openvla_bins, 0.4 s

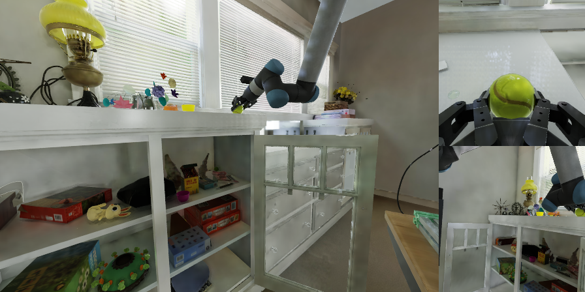R 100 -202 894, -45 42 79, 85 -8 53, 51. Camera -64, -2 -99 -11

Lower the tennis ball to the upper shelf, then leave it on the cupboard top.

129 128 129 128 128 128 56
